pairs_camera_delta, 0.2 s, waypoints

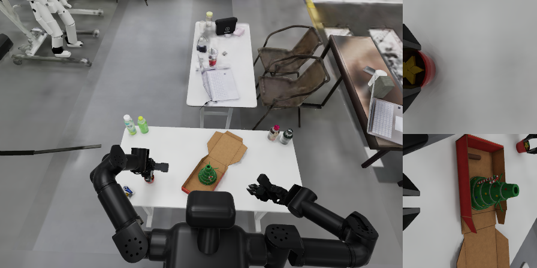R 270 303 1263, -57 3 82, 60 -66 44, 15. L -314 261 1407, -2 53 85, -5 84 -53, 46. Camera 1376, 1 -55 -84

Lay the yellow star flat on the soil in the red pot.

R: position x=+0 y=+0 z=+0 grip=+1 | L: position x=+0 y=-1 z=-9 rotation rx=-0.5 ry=-0.1 rz=+0.0 grip=+1
